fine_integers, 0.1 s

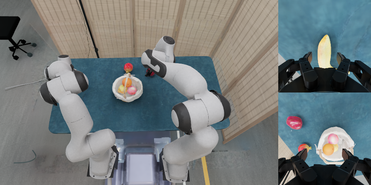R 534 -39 290, 6 29 -95, -98 22 0, 85. L 466 571 40, -37 7 -93, -20 -98 0, 62. Camera -168 0 1268, 47 1 -88, 4 -100 1
53386,-3930,28962,-18091,22563,2782,8494,46642,57127,3976,-30352,3017,5959,6180

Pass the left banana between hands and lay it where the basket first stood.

53386,-3920,28958,-18098,22537,2808,8500,45995,57300,2157,-30308,3019,5919,6200
